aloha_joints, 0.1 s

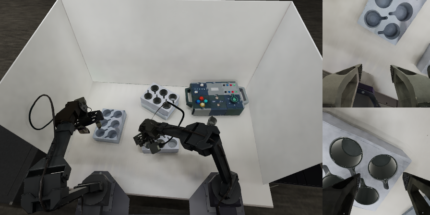R joints 53 30 9 0 52 -153, 258 65 85, -1 2 -100, -45 89 3, 67. L joints 8 -17 33 -1 72 -16, 262 323 242, 1 -1 -100, 39 -92 1, 46. Camera -104 -24 1030, 53 2 -85, 0 -100 -2
[0.145, -0.290, 0.579, -0.016, 1.259, -0.271, 0.68, 0.920, 0.516, 0.151, -0.003, 0.906, -2.666, 0.99]

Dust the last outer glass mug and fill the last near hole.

[0.145, -0.290, 0.579, -0.016, 1.259, -0.271, 0.68, 0.829, 0.427, 0.259, -0.004, 0.887, -2.668, 0.99]
